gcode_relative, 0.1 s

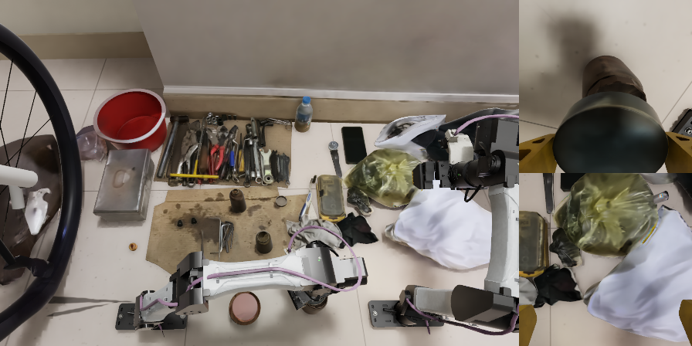R 281 -401 304, 45 3 -89, 3 -100 -2, 94. L 43 -84 146, 2 -9 -100, 40 -91 9, 68. Camera -104 44 994, 51 1 -86, -1 -100 -1

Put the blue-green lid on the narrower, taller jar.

T2 G91 G1 X-6.7 Y-7.5 Z-3.5 A-0.2 B0.0 C0.0 S27.3
